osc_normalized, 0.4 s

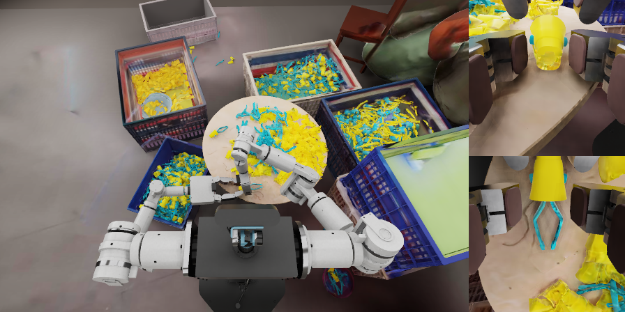R 383 -32 51, 9 -11 -99, 99 11 8, 56. L 383 4 20, 11 -98 -17, -99 -11 -1, 50. Camera -102 27 1354, 46 1 -89, 0 -100 -1

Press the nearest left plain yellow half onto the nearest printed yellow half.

[-0.009, 0.067, 0.057, 0.066, -0.006, -0.640, 0.00, 0.000, 0.000, 0.000, 0.000, 0.000, 0.000, 0.02]
